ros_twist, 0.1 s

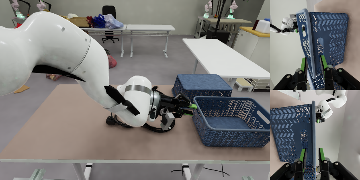R 406 -614 123, -2 100 -2, 0 2 100, 33. L 393 -224 134, 2 -97 -25, -1 25 -97, 34. Camera -123 18 571, 84 2 -55, 3 -100 1

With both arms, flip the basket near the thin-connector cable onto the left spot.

right_twist: {linear: {x: -0.011, y: 0.008, z: -0.004}, angular: {x: 0.03, y: 0.00, z: 0.00}}
right_gripper: {position: 0.034}
left_twist: {linear: {x: 0.000, y: 0.000, z: 0.000}, angular: {x: 0.00, y: 0.00, z: 0.00}}
left_gripper: {position: 0.034}
